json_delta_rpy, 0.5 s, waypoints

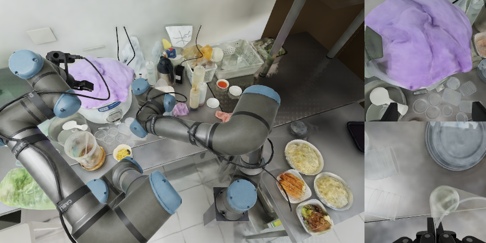R 392 100 131, 2 -9 -100, 26 -96 9, 4. L 371 373 433, 49 2 -87, 2 -100 -2, 88. Camera -176 -35 1070, 53 -2 -85, 0 -100 2

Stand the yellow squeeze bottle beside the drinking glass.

{"right": {"position": {"x": -0.7, "y": -0.3, "z": -1.4}, "rotation": {"roll": -0.4, "pitch": -0.1, "yaw": 0.0}, "grip": 0.40}}
